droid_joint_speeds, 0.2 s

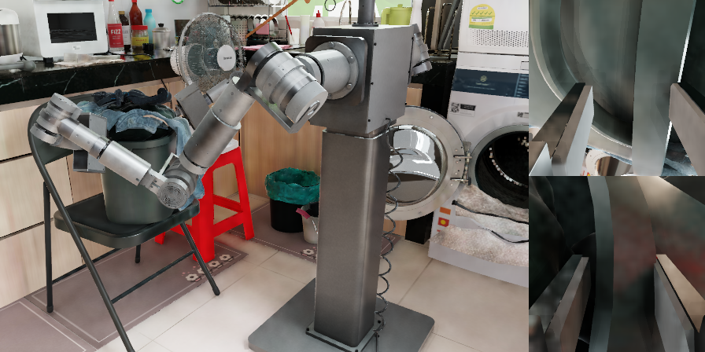R joints 155 -104 -112 -46 48 58 34, 652 137 676, 45 75 -49, 6 -57 -82, 25. L joints -125 -78 61 -90 -68 113 -34, 558 436 680, 37 -84 -39, 22 -33 92, 33. Camera -548 1217 1064, 55 -76 -34, -81 -59 0

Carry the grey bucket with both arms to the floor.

[0.00, 0.00, 0.00, 0.00, 0.00, 0.00, 0.00, 0.84, -0.02, 0.00, 0.00, -0.04, -0.02, 0.04, -0.07, 0.59]
